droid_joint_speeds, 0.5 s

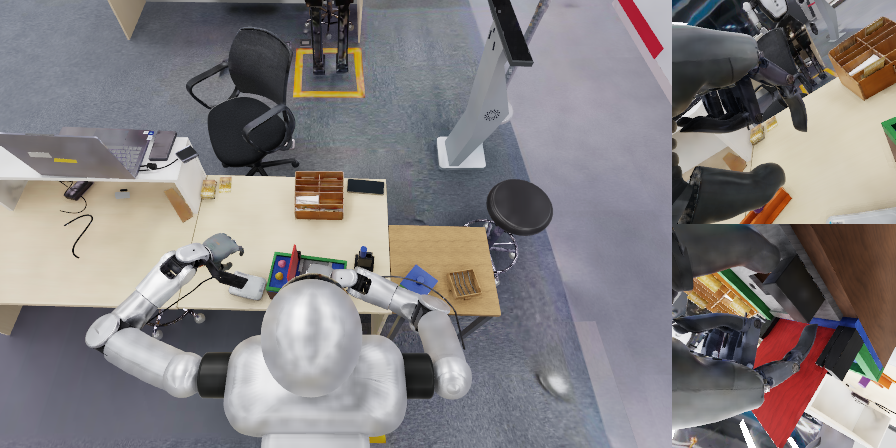R joints -45 -9 72 -78 70 16 -21, 336 41 119, 30 8 -95, 14 98 12, 56, tips 50 110 115, 44 180 115, 15 109 55, -1 115 59, -24 114 57. L joints -42 61 -48 -107 -29 -31 -10, 390 293 235, 12 0 -99, -76 65 -9, 36, tips 42 -118 95, 44 -152 129, 17 -105 64, 1 -110 63, -23 -110 63. Camera -118 -38 1402, 48 0 -88, 1 -100 0

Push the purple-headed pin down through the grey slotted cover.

[-0.03, -0.43, -0.20, -0.72, -0.14, 0.31, 0.04, 0.26, 0.003, -0.011, 0.005, 0.001, 0.013, -0.004, 0.000, 0.000, 0.000, 0.000, 0.000, 0.000, 0.000, 0.000, 0.000, 0.00, 0.00, 0.00, 0.00, 0.00, 0.00, 0.00, 0.56, 0.000, 0.000, 0.000, 0.000, 0.000, 0.000, 0.000, 0.000, 0.000, 0.000, 0.000, 0.000, 0.000, 0.000, 0.000]
